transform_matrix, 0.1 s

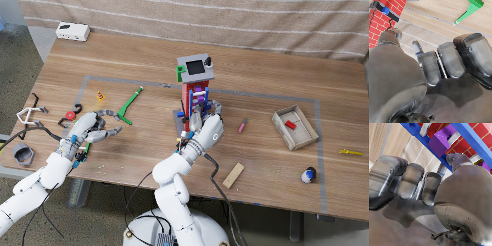R 580 -68 260, 94 24 -26, -24 97 4, 5, tips -42 -155 229, -43 -166 229, -20 -143 134, 1 -143 131, 21 -149 124. L 506 223 181, 32 -76 -57, 93 37 3, 25, tips -64 148 218, -64 181 219, -32 149 122, -11 151 120, 9 156 112. Camera 32 -62 1116, 47 6 -88, 12 -99 0
right matrix: -0.259 -0.236 0.937 0.580 -0.024 0.971 0.239 -0.068 -0.966 0.039 -0.257 0.260; gripper: 0.005; thumb: -0.042 -0.155 0.229; index: -0.043 -0.166 0.229; middle: -0.020 -0.143 0.134; ring: 0.001 -0.143 0.131; little: 0.021 -0.149 0.124
left matrix: -0.185 0.930 0.319 0.506 0.543 0.367 -0.755 0.223 -0.819 0.034 -0.573 0.181; gripper: 0.025; thumb: -0.064 0.148 0.218; index: -0.064 0.181 0.219; middle: -0.032 0.149 0.122; ring: -0.011 0.151 0.120; little: 0.009 0.156 0.112

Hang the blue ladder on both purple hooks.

right matrix: -0.264 -0.232 0.936 0.578 -0.022 0.972 0.235 -0.070 -0.964 0.042 -0.262 0.256; gripper: 0.000; thumb: -0.043 -0.154 0.229; middle: -0.020 -0.142 0.135
left matrix: -0.185 0.929 0.319 0.506 0.542 0.367 -0.756 0.223 -0.819 0.033 -0.572 0.181; gripper: 0.027; index: -0.063 0.180 0.218
